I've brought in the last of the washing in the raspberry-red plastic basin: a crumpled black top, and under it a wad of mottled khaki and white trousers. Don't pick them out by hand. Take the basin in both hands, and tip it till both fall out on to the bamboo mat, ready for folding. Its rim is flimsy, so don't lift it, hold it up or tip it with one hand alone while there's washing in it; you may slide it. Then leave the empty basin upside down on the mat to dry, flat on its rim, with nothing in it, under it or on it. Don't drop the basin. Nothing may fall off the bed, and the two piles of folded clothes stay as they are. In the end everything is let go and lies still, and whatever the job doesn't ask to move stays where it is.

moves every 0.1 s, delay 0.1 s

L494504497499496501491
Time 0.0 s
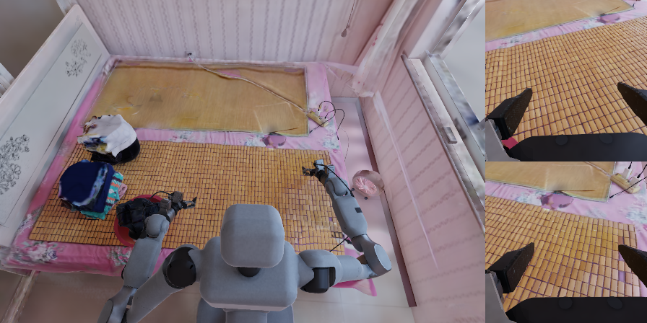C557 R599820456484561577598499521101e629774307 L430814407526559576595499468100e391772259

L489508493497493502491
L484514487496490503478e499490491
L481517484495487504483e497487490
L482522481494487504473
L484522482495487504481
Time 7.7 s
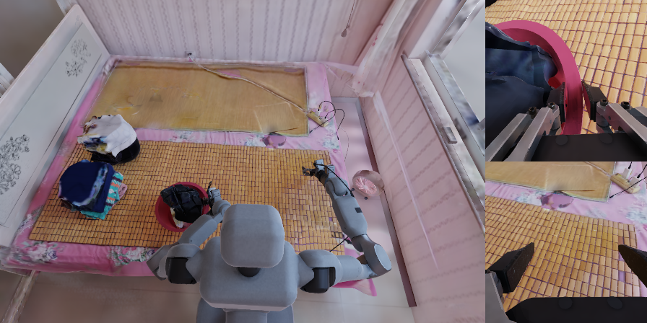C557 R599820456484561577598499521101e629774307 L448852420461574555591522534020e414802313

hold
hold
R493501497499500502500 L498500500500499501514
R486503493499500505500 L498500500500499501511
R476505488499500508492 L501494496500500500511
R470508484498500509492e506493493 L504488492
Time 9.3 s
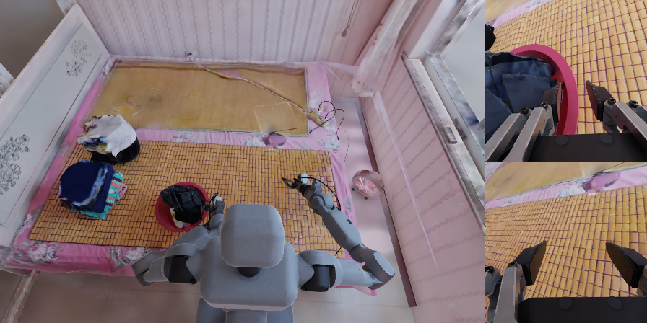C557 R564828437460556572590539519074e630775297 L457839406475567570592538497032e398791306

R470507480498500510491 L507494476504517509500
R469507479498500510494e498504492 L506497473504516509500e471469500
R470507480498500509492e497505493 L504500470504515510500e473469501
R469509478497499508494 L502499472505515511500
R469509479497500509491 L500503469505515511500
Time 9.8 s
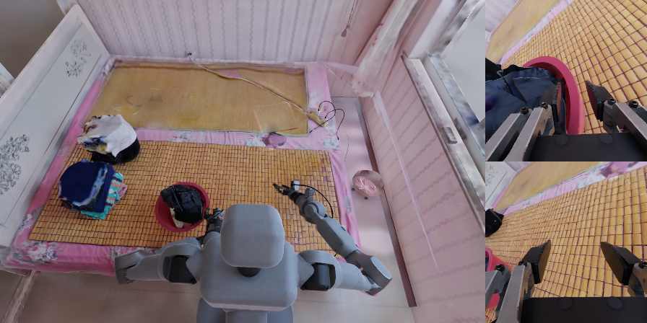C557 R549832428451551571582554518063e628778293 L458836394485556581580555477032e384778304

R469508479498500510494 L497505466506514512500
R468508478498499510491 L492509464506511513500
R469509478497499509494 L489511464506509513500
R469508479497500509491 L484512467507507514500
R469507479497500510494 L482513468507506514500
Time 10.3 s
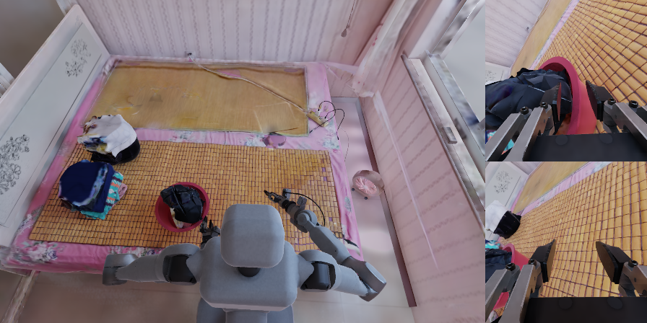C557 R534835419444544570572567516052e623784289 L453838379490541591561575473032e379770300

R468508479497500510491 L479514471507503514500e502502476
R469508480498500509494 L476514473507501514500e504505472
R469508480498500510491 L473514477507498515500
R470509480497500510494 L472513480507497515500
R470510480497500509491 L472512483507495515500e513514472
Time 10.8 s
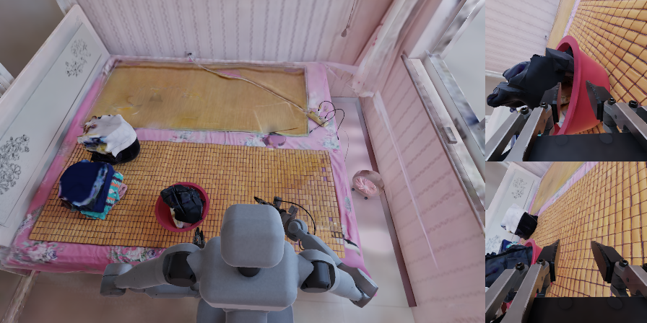C557 R518838410437536568559579513040e616790284 L441844367483524595540590484032e381772289

R469509481497500509494 L470511485507493516500e519515457
R469510481497500510495 L469510488505490516500
R470509482497500510500 L468508490504489517500
R470511482497500510500 L473505494504489515500e528515462
R469509483497500510500 L476504495503489513500e528514467
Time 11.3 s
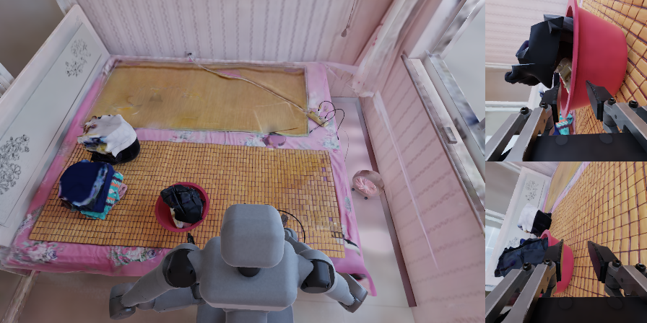C557 R503841402431526567544589511033e607797280 L428848363465507593514599498032e392780270

R469510483497500510500 L481503498501490510500
R469509484497500511500 L484501499501492508500
R468511484496500511500 L485501497500492507500e558505441
R468511485496500511500 L482501494499491506500e548504460
R467509487497500511500 L487500497500495503500
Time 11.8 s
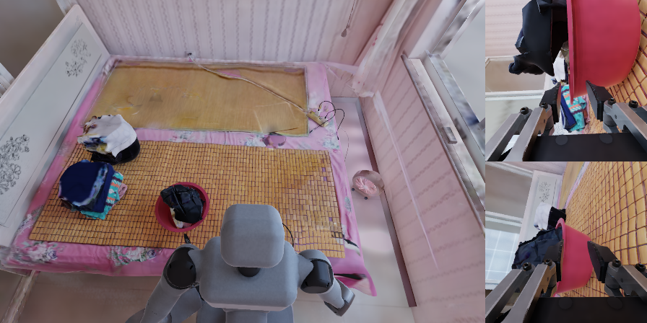C557 R486844395427515566526596507033e596803278 L423849362453500588501600500032e411784250

R468510489497500511500 L494498499
R467510490496500512500 L498499500e514499489
R467510492496500512500 Le518499486
R480507496498500507500 L497499498
R482506498498500505500 L497498499
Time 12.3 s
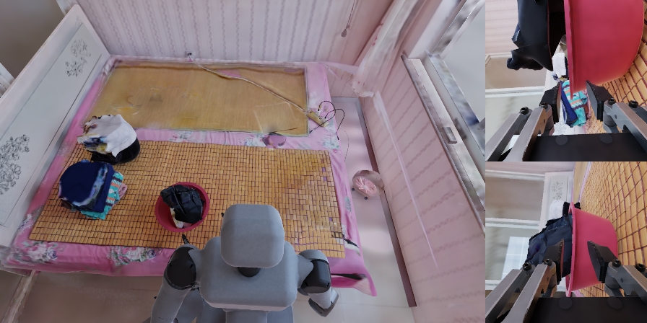C557 R470847390425503566506600503033e583808279 L421849362451500587501600501032e419785244

R481504499498500505500 Le516499490
R477503498498500506500 Le521500487
R487504499499500503500 L498500498
R490504501e498502511
R490501502e500501513
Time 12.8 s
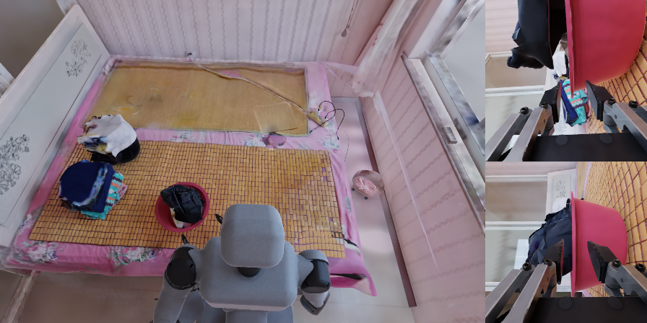C557 R463849391425500567500600500033e576810281 L421849362451499587501600501032e422784241

R488500500 Le519499490
R491502500 Le521499490
R491501501 L497501498
R492501502e500501511
R492501501e501501513
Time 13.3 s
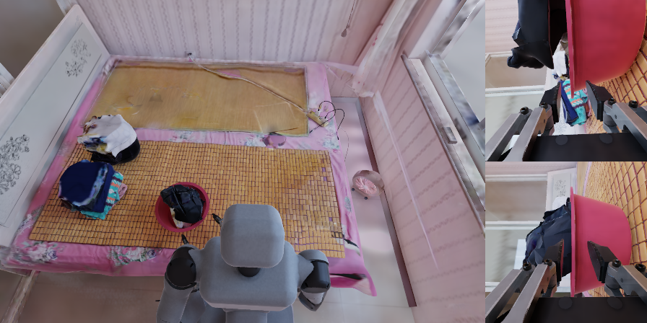C557 R459849391425499566499600501033e575811284 L421849362451499587501600501032e426784239

R492502500 Le515500494
R496502500 Le514500494
L499501498
hold
hold
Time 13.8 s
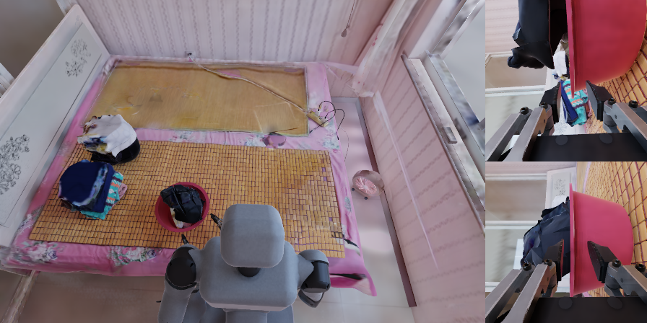C557 R457850391425500566500600501033e574811287 L421849362451499587501600501032e429784238

hold
R492498503500500500493 L495499505500500500495
R487497505500500500493 L490498509500500500495
R488496504500500500495 L491496509
R492499505500500500491 L493496510500500500491
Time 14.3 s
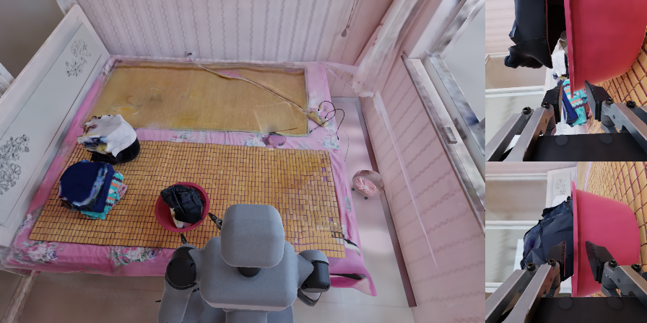C557 R453848393425499566500600501027e573812289 L419849364452500588500600500028e428784238

R493501506500500500492e500500516 L495498510500500500492e507503501
R493501506500500500494e501500518 L495498510501500500494e509504501
R493500504 L495499508
R496502503 L496499507
R495501504500500500495 L497499507500500500495
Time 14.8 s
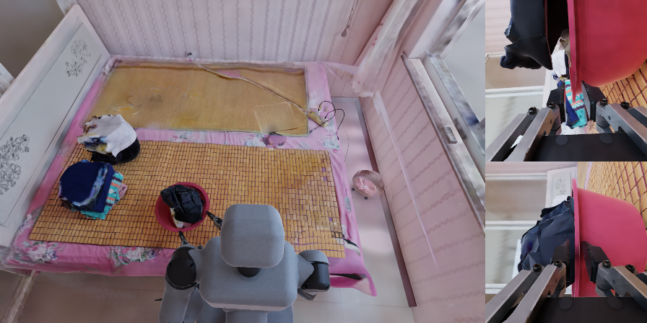C557 R450848395425499566500600501020e572812294 L417848368451500587501600500020e429785239

R495501504500500500495e500500512 L496499507500500500495
R496500503e502499513 L497498507e506503501
R497500501501499499484 L498498504501500501484e507503500
R499500500501499499484 L499498502501499500484
R499499500500500500491 L500499501500500500492
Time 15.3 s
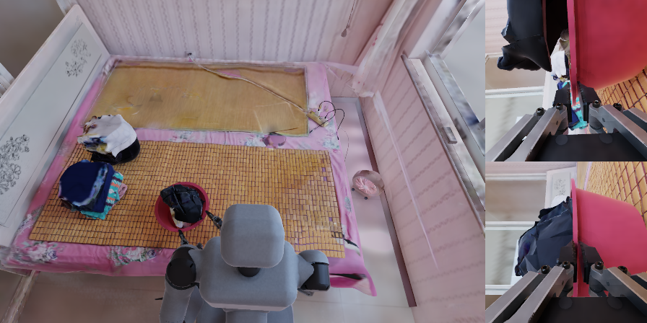C557 R449849397425500566500600501007e571812297 L416849369451500587500600500006e430786240

R500499500500500500494 L500498502501500500495
R500499499500500500494 L500497502501500500495
R500499499500500500494 L500498502501500500495
L500498502
L500498502
L500498501
L500498501
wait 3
R500493500 L500492501
R501487501 L501486502
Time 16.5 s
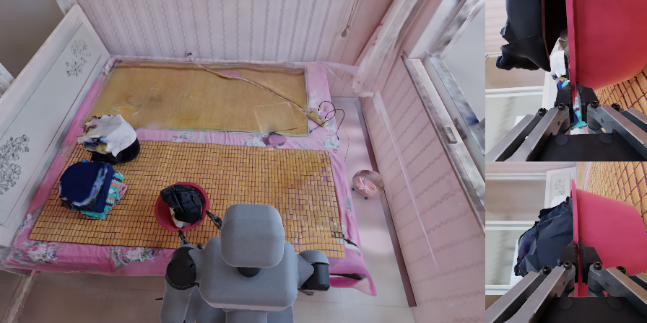C557 R449849397425500566501600501007e573812297 L416848370451500587501600500006e430786240

R507481506500501501494 L507481508500501501495
R512479511 L512480513500502501495
R520483516501503501494e518496508 L519485520500504500495
R525487519501504501494e518495509 L524490524500505500495e508508505
R528490521502504500494 L527494526501505499494e513511507
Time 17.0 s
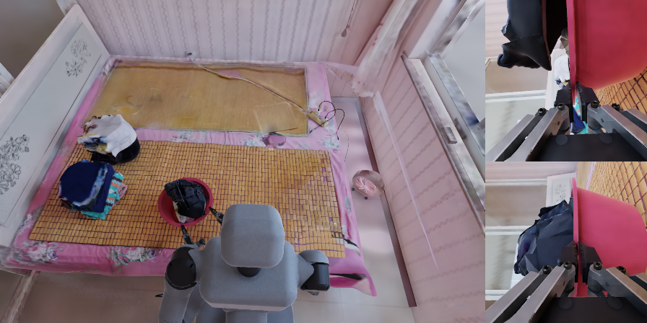C557 R458843402428501570501600499007e578810297 L423841377455501589500600499007e429787241

R528491520502504500494 L526495524501504499495
R530491520502505500494 L528496525501505499495
R531491519502506499494 L529497525501506498495
R531489518503505498494 L530498524502506497494e511513512
R530489517503505496494 L530500522503506496495e514513512
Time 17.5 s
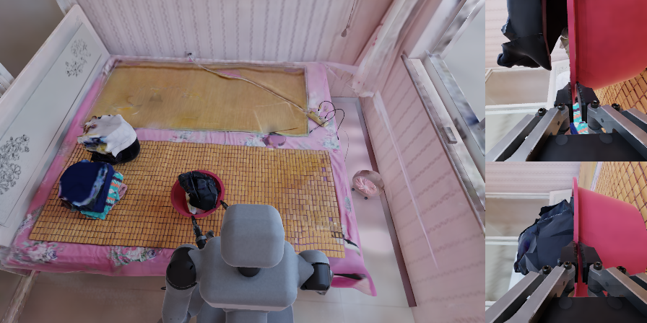C557 R473840411434501575503600502007e586808298 L436840389463500593502600501007e433792246

R529486517504505494494 L530502522504505493494
R529483517505505493494 L529501522505505492494
R529480516507504491494 L531501522506505490494
R527478516507504489494 L531502522507504488494
R525476516507504487494 L531504522507504486494
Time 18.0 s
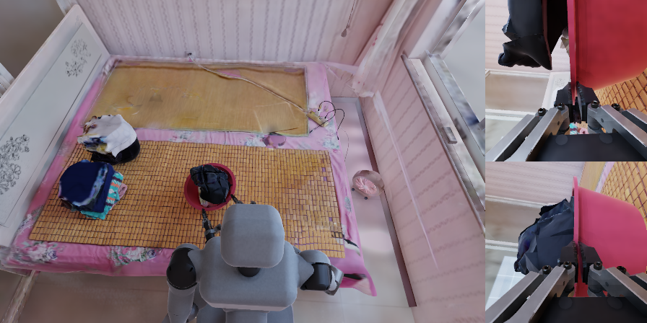C557 R488834417441505581519598508007e596804298 L450841399470497595519598509007e438799254

R523475516508503485493 L531504522507504485494e499515528
R521474516508503484493 L531504522507504484494e494515531
R520475516508503484493 L533503523507505484494
R517475516507503484493 L532503523507504483494
R515475516507503483493 L532504523506504483494e504512531
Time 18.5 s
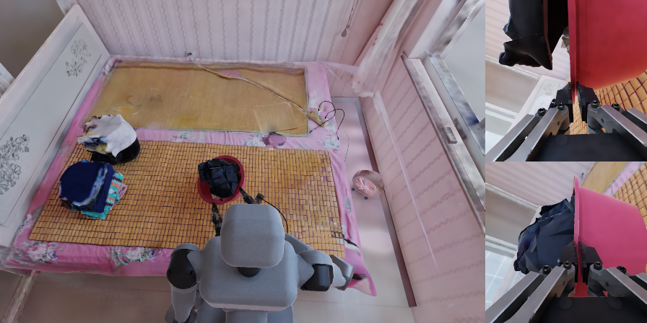C557 R499824424448513585548586516007e605798303 L464844409475495597547587517007e442806266

R512475515507503483493 L531502523506504482494e498511534
R510475515506503483493 L532500523506504482494
R506476515506502482493 L530500522506503482494
R504476515505502482493 L529500522506503482494e506508531
R500478515505502482493 L527499521505503481494e499507532
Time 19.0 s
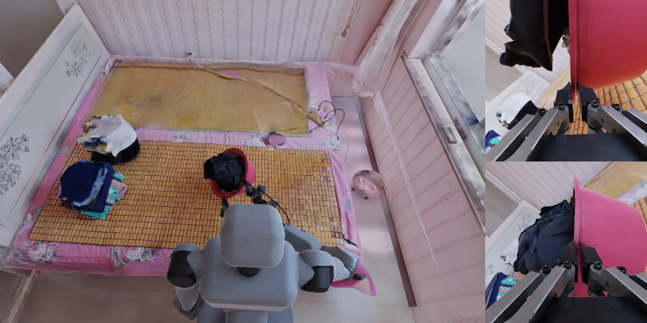C557 R505814431458521588574564520007e609794312 L477846419476495597574564521007e447810279

R498478515505502482493 L527497522505504482494
R495480515504501482493 L525495521504503482494
R493481515504500482493 L525495520504502481494e507503526
R490482515504499482493e486498525 L523494519504501481494e505503529
R490484515503499482493e484498526 L524492520504501482494
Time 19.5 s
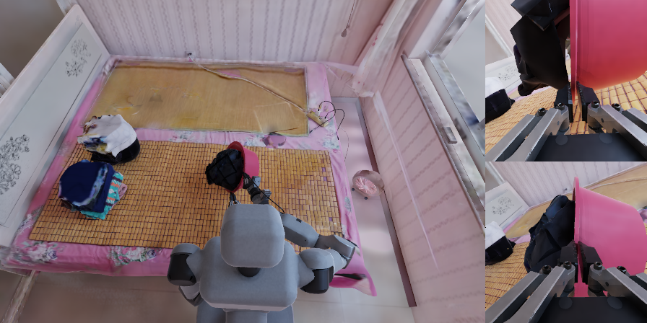C557 R503806438468529590592534522007e605791324 L487846429477498597591535522007e451812291

R489486514503500481493 L523492518504501481494
R487489513503500481494 L522494517504501480494e508500524
R483492511503499481494 L517493516504500481494e501500526
R485493511503500481494 L519491516504501482494
R484496509503501481494 L518491513504502482494
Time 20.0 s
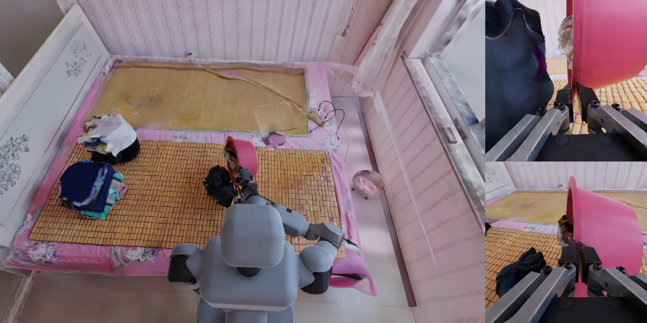C557 R496800444478534591597500523006e596790337 L495844436475501597597501525007e454813301

R483498507503501481494 L517491511503502481495e500499515
R489500504501500489494 L510493506502501489495e492499517
R492500503501500491494 L511490504503502491495
R492502501501501488494e487487521 L513492503504503489495
R490502500502501488494e486484524 L511491502503502488495e494499511
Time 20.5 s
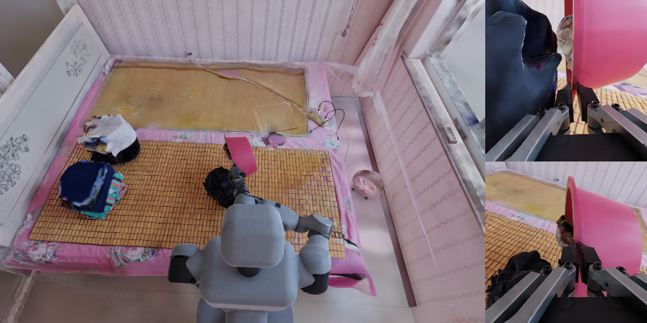C557 R489799445487536592595477522006e587788346 L499842439477504597594477524006e454812307

R494502501501500492494 L508493501502501493495e489498515
R497502502501501494494 L508492502503502495495
R498503502501501493494 L510492503503502494495
R496504501501501492494e490486516 L509493502502502493495
R496504501501501491494e490483519 L509492502502502492495e493498511
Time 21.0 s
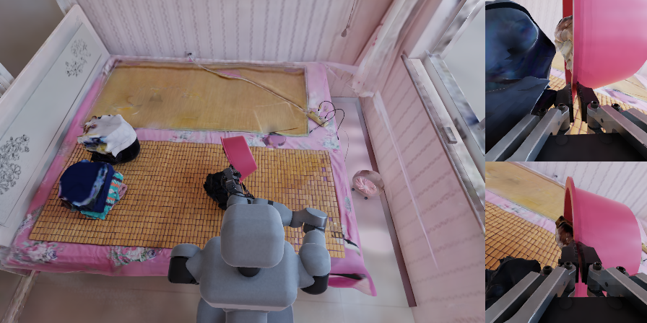C557 R486799444492536593591464522006e582783353 L501841439478506597591465523006e452812310

R495503501501501491494 L507492502503501491495e492498513
R498502502501501495494 L507492502503502496495
R502502503 L505494501
R503503502 L504496501
R503502502 L505496501
